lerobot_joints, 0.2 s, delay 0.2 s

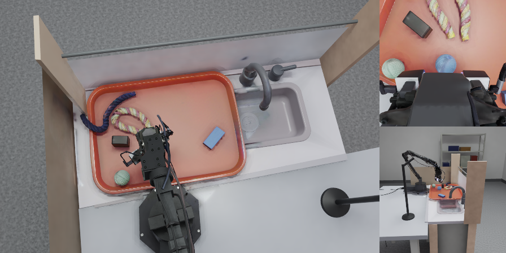R joints 12 -32 54 6 56 -26, 166 45 163, 16 11 -98, 57 -82 0, 41. Camera 0 1 947, 26 -7 -96, -7 -100 5
{"j1.pos": 11.6, "j2.pos": -31.5, "j3.pos": 54.4, "j4.pos": 6.4, "j5.pos": 55.6, "j6.pos": -26.4, "grip.pos": 98}

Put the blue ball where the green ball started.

{"j1.pos": 10.4, "j2.pos": -29.0, "j3.pos": 55.8, "j4.pos": 6.9, "j5.pos": 52.2, "j6.pos": -27.8, "grip.pos": 100}
